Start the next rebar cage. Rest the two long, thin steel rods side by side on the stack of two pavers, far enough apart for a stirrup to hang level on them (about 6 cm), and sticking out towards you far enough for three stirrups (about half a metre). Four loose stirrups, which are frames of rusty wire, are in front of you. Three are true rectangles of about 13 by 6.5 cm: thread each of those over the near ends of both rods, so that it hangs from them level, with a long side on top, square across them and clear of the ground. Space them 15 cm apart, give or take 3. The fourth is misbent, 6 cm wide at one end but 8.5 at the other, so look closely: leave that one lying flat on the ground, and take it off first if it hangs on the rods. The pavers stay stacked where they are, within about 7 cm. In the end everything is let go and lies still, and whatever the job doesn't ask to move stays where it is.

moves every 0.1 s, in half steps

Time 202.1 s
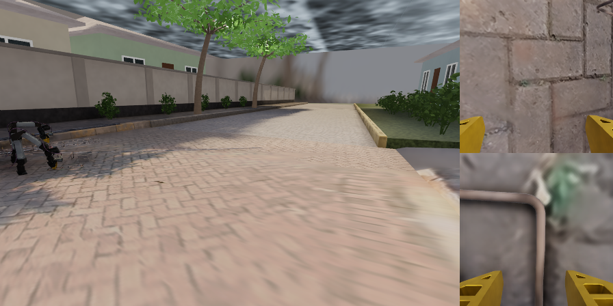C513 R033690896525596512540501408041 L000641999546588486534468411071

R482520487494504502500
R481522486492504503500
R479524485493504504500
R479524485493504504500
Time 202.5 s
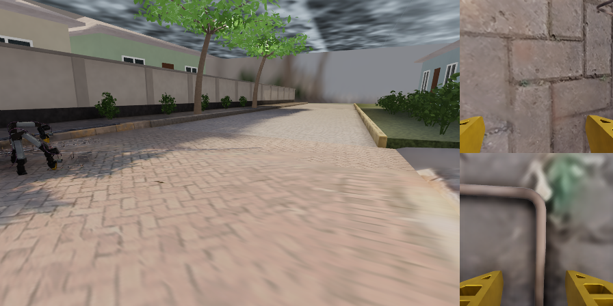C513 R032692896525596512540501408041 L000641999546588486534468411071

R480520487493504504500
R481516489493504504500
R479516485493504504500
R477516486492504505500
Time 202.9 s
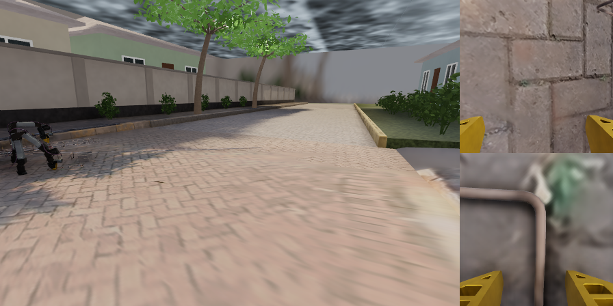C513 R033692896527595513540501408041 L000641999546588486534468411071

R476516485493504507500
R474516486493504507500
R474516486493504507500
R474516486491504508500
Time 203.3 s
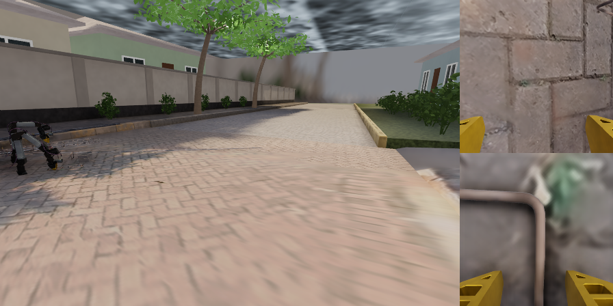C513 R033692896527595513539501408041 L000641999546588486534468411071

R474516486491502508500
R474516486491502508460
R474516486491502508460
R473514491496502509480
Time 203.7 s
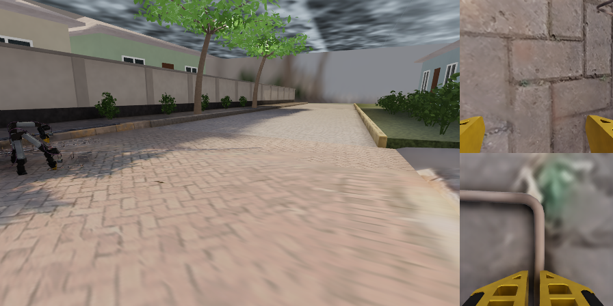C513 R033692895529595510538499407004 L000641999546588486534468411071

R474514493496500509500
R474514493496500509500
R474514493496500509500
R458494486498500511497
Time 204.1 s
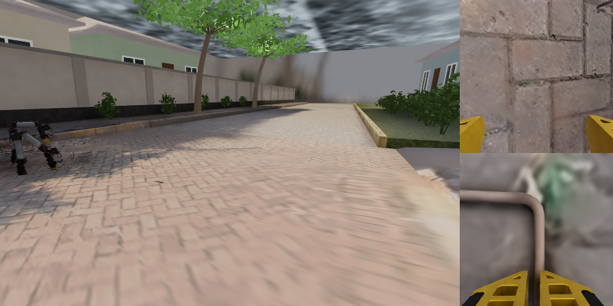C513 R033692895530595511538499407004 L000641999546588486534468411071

R439474479498500511497
R436432489496494509497
R447392503498490504497
R455378538501476494497
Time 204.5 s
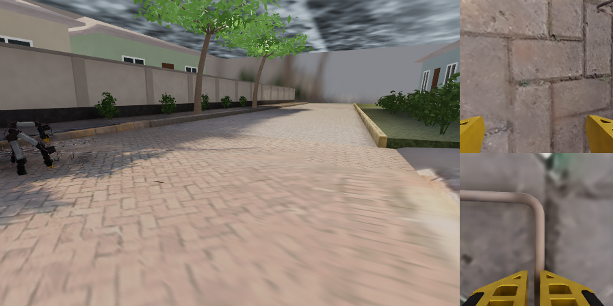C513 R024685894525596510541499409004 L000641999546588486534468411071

R455380564504468488497
R442406568504464488497
R435428558502466489497
R445440544503474486497
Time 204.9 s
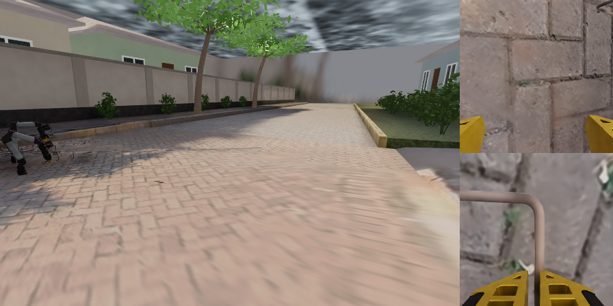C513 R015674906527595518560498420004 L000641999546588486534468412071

R450438544504474483497
R452436547506476480497
R454436546506476480497
R453434545507478477497
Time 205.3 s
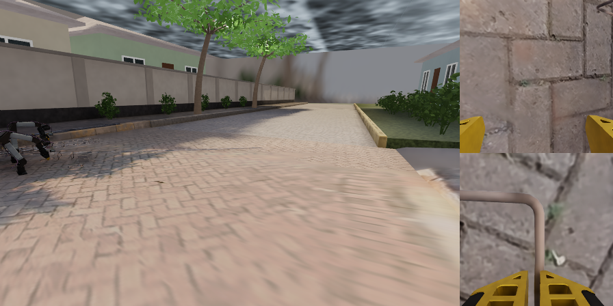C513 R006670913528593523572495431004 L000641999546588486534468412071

R453432545507478474497
R458432541508480476497
R455432538510480475497
R452434536509480473497
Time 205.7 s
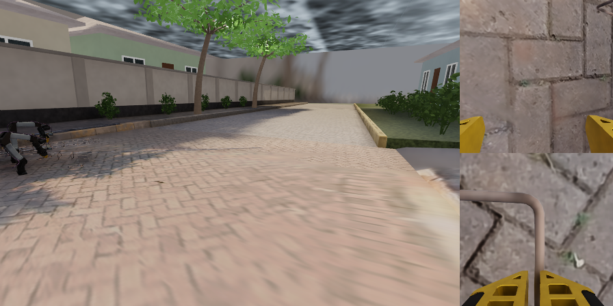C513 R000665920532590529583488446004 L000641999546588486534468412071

R452436533509480473497
R449436528511482472497
R447436524512484471497
R450438522513484473497
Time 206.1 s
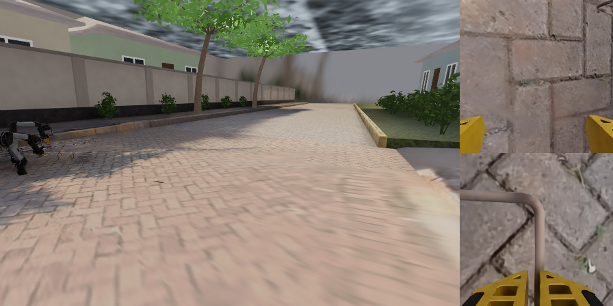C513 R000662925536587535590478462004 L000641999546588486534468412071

R448440519513486473497
R446442516513488473497
R443446515512486474497
R443454511511488472497
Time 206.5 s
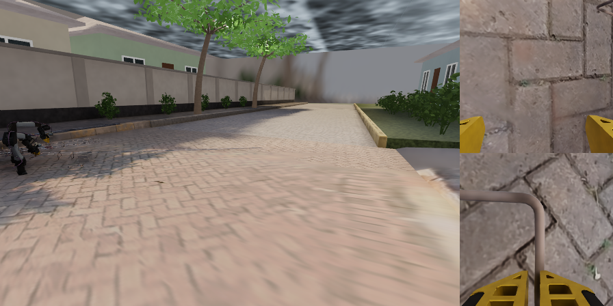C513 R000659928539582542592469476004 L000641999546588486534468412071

R442456506511490472497
R438456504511488472497
R438456504511490472497
R440456503512490471497
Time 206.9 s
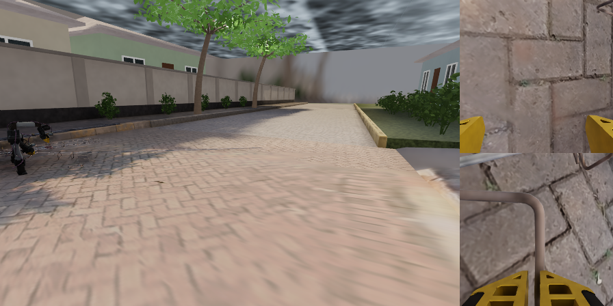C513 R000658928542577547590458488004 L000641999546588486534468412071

R437458502512488471497
R463458502512494478497
R464458507512494478497
R456458509511492476497
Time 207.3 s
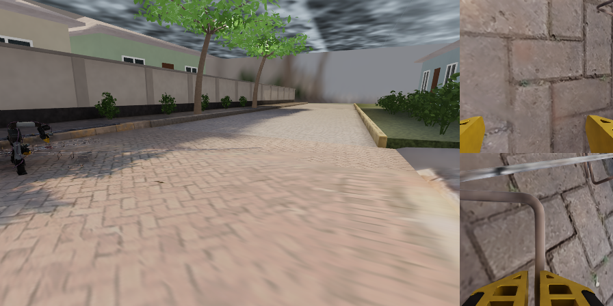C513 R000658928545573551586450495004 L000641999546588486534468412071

R434458511509486470497
R454462510509490477497
R462460522508490476497
R463458531508486471497
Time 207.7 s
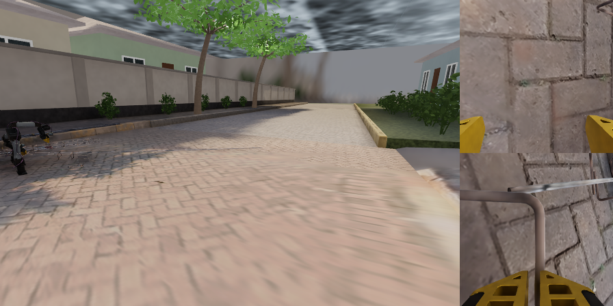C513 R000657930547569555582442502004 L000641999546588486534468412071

R449458540507482467497
R448462552505478463497
R458460565503476460497
R467458571503476460497
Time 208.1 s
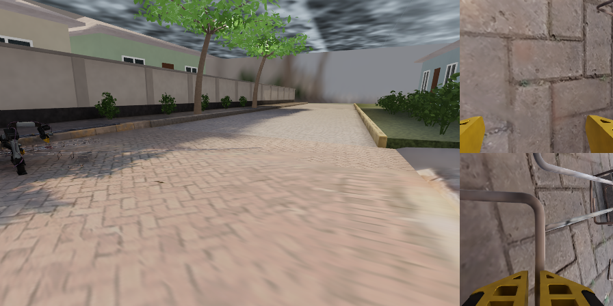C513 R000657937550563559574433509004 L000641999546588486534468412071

R479460571501476461497
R490460570503480465497
R496462569505484471497
R496462564507486474497
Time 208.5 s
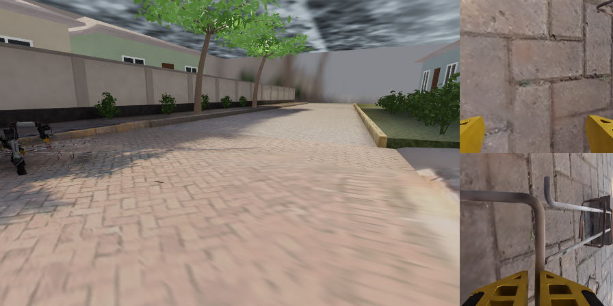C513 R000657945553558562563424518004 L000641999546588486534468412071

R495462555508488479497
R495464548508490483497
R499466543508492483497
R501466542509492485497
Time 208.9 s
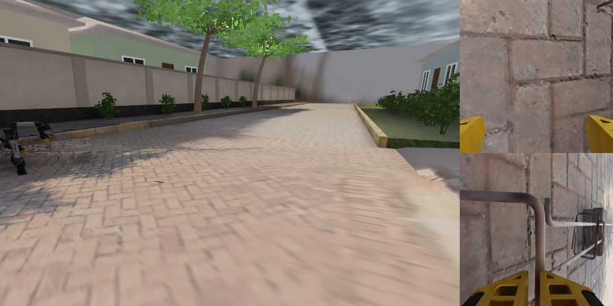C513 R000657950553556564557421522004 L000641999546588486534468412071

R501468539509492485497
R501468539509494485497
R501470539509494485497
R503470534510496489497
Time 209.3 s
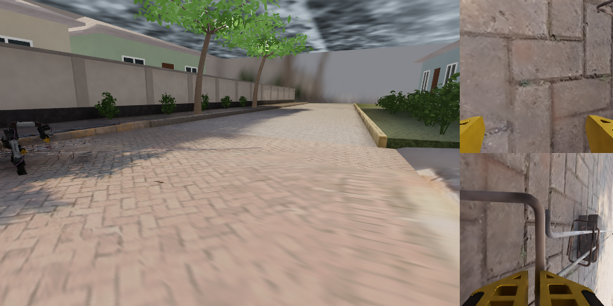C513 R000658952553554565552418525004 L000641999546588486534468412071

R504466528511498491497
R506464525512500492497
R505464523510500494497
R504466521511500495497
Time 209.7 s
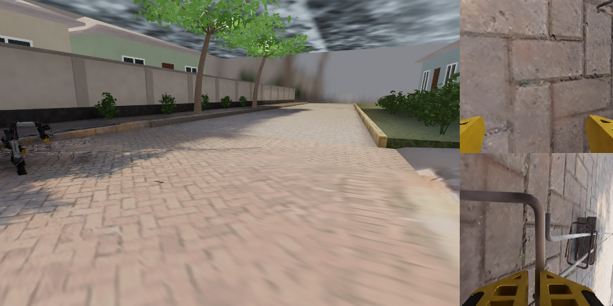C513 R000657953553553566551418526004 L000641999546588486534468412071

R504466521511500495497
R506470517510500496497
R505480511507500496497
R503488505
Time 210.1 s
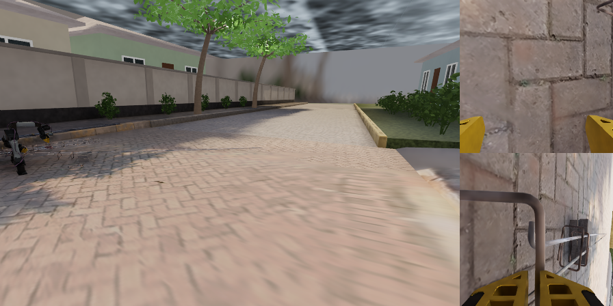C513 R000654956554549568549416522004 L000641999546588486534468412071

R500494500
hold
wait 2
R514502510500504504497
R528504522501508509497
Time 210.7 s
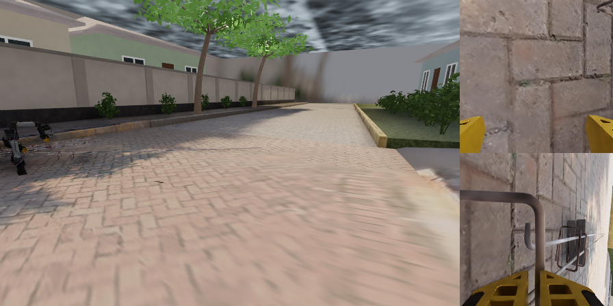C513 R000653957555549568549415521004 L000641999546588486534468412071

R546506528502510511497
R558508524502510511497
R559510514499506510497
R552504512500504512497
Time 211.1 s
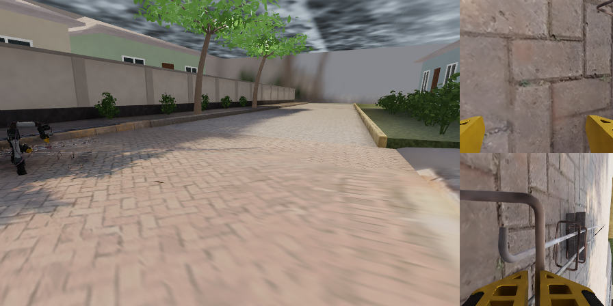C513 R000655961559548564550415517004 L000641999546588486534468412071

R545502514500502514497
R539506516500502514497
R538514518497500518497
R539518520495498522497
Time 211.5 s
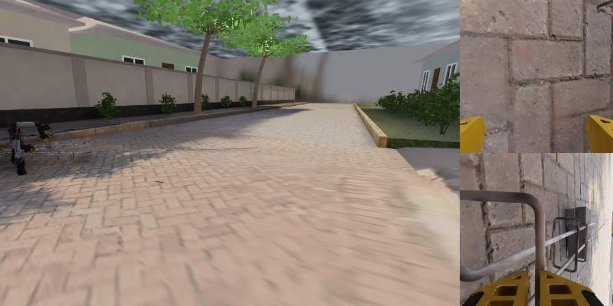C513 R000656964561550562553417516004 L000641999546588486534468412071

R548518524493496530497
R554516525494494535497
R549516521495490537497
R539520516497488535497
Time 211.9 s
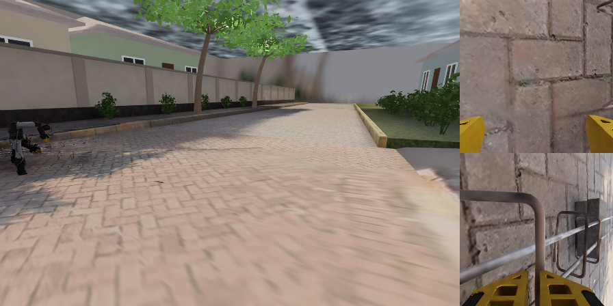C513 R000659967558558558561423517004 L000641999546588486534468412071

R520522509496486531497
R512524504498486527497
R498516504501488523497
R488506503503488519497
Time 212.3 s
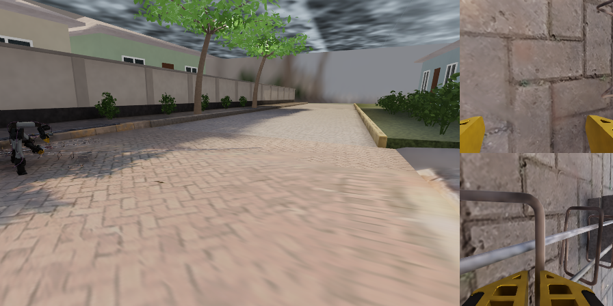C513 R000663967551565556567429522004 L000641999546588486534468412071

R481498507506490517516
R482496505505492516516
R484496501506494513512
R486500500504494514500
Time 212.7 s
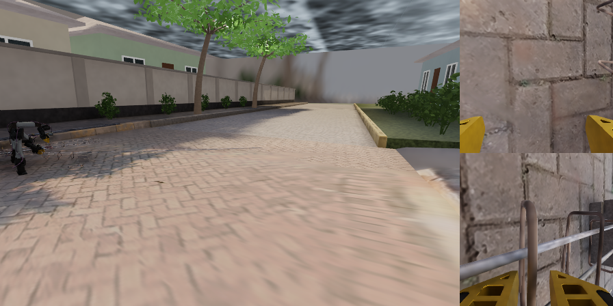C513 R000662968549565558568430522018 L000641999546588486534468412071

R487502499502494511500
R490504499501496509500
R490492485
R490480466
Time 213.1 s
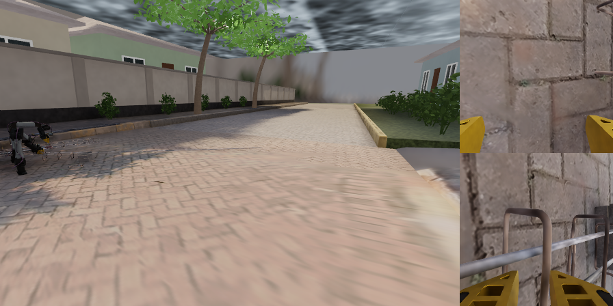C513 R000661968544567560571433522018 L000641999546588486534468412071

R493452438498502504500
R497436414492506505500
R509436395484512508500
R525440387479516511500
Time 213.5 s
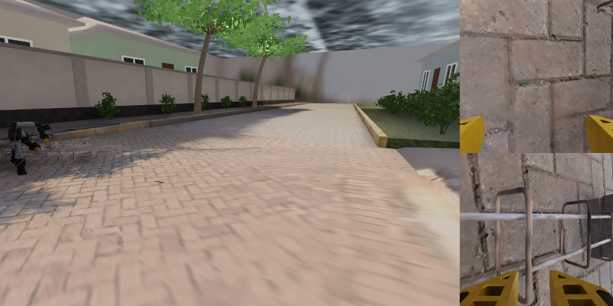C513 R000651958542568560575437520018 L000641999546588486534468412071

R540448396477518512513
R552456403477518512513
R546470420478514510507
R560476431477516508518
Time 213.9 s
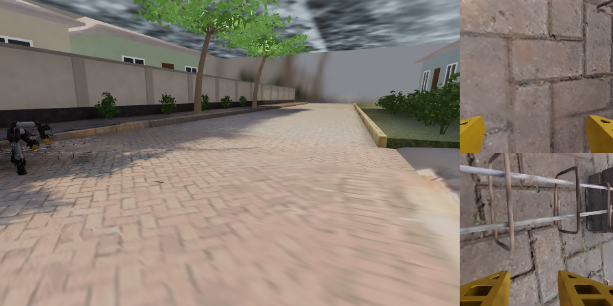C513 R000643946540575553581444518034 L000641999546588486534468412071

R566478436478514510518
R564478445481512507510
R560476450483508506518
R550478456483504506518
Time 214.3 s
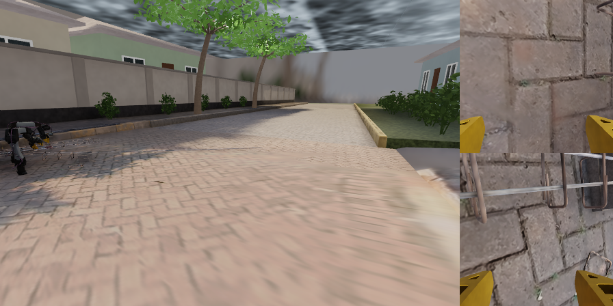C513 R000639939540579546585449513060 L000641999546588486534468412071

R546482464482502505510
R538484466483502504500
R523488473485498502500
R518488476488498503509
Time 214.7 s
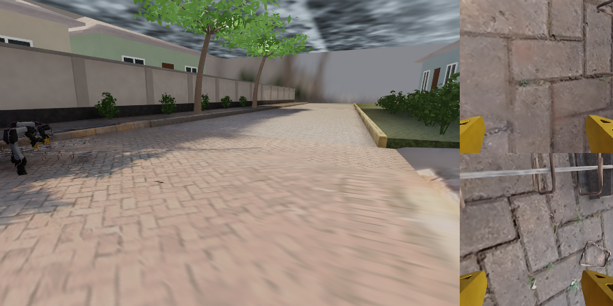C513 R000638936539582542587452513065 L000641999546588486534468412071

R518488479489498502509
R517486482489500502505
R516486485491500501500
R515486486491498501500
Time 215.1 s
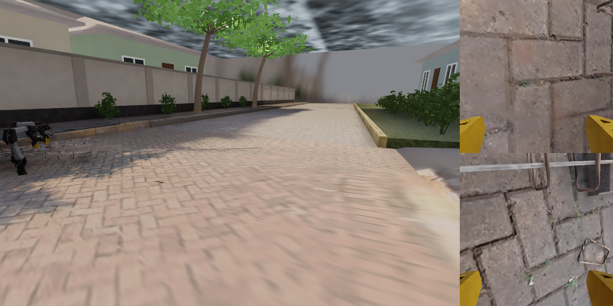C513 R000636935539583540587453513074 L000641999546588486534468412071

R516490485491498501500
R514490484491500501500
R507490486491498501500
R502492489493498500500
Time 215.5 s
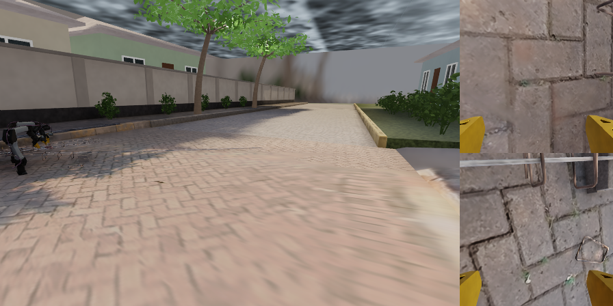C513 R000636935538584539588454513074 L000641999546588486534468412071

R501494490493498500500
R501496490493500500500
R501494490494500502500
R501494490494500502500
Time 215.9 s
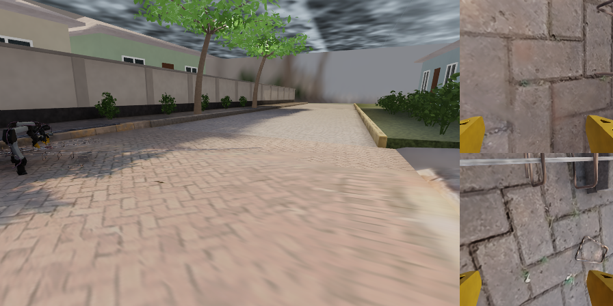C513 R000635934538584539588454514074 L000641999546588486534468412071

R501496490494500502500
R500502493
R500506496
R500504500
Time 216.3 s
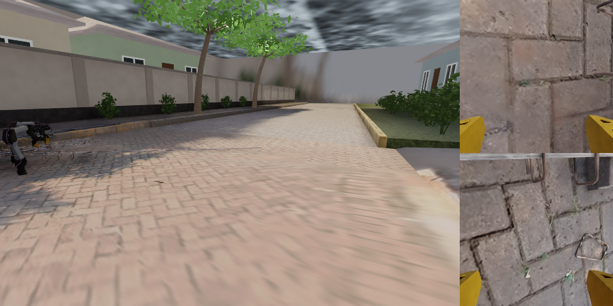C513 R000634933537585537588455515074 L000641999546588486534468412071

R499504503
R500502504
hold
hold
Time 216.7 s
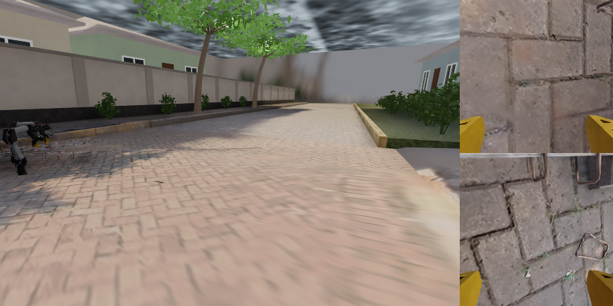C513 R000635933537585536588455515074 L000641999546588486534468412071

hold
hold
hold
hold
